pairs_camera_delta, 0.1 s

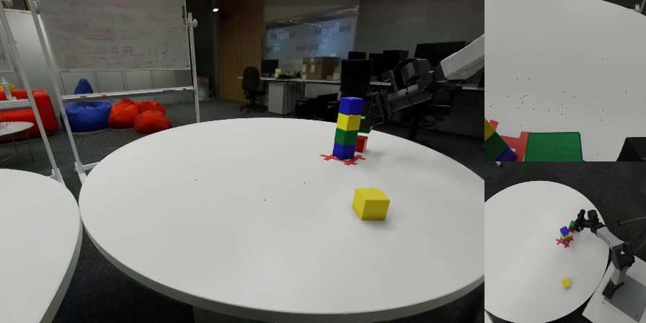R 435 -128 830, -72 24 64, 59 -27 76, 47. Camera 303, -1 -92 -39

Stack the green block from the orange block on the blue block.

position x=-2 y=-70 z=-31 rotation rx=+2.4 ry=+8.1 rz=+3.8 grip=-12
